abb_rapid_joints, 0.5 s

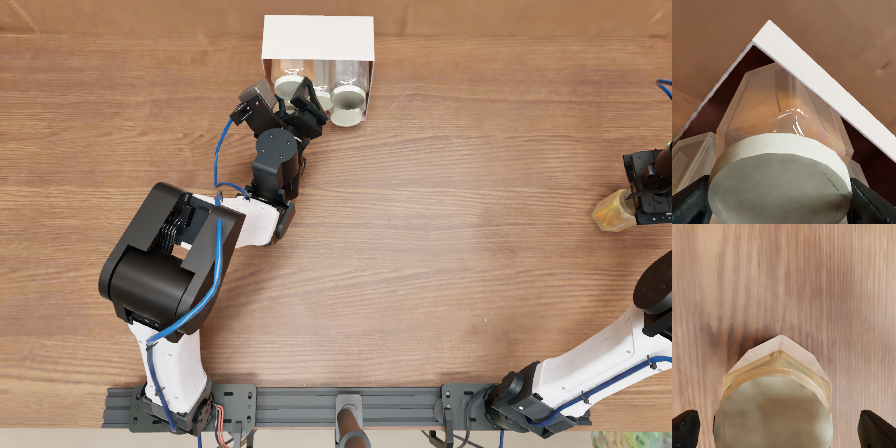R joints -31 116 92 -59 13 59, 334 -505 96, -1 -26 -97, -100 2 1, 76. L joints -23 119 51 63 -19 -42, 511 97 150, 99 -7 -8, 0 -76 65, 64. Camera 63 35 791, 31 -2 -95, 0 -100 2
T_ROB_R: MoveAbsJ [-31.2,116.3,92.3,-58.9,12.9,59.2], vmax, fine, tool0;
T_ROB_R: g_MoveTo 76.1;
T_ROB_L: MoveAbsJ [-23.1,118.6,51.2,63.0,-18.5,-41.7], vmax, fine, tool0;
T_ROB_L: g_MoveTo 63.8;

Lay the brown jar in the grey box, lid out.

T_ROB_R: MoveAbsJ [-31.3,116.7,92.3,-58.3,12.8,59.1], vmax, fine, tool0;
T_ROB_R: g_MoveTo 76.4;
T_ROB_L: MoveAbsJ [-20.6,125.6,53.8,66.1,-15.1,-41.4], vmax, fine, tool0;
T_ROB_L: g_MoveTo 22.5;
